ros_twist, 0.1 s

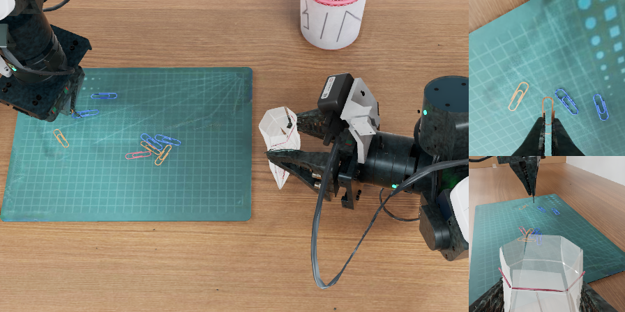R 369 -16 70, 32 93 -19, 94 -33 -2, 48. L 426 247 49, 9 -2 -100, 91 -40 9, 7. Camera -22 7 715, 50 5 -87, 4 -100 -3

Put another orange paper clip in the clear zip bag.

right_twist: {linear: {x: 0.000, y: 0.000, z: 0.000}, angular: {x: 0.00, y: 0.00, z: 0.00}}
right_gripper: {position: 0.043}
left_twist: {linear: {x: -0.001, y: 0.000, z: -0.004}, angular: {x: 0.00, y: 0.00, z: 0.00}}
left_gripper: {position: 0.003}
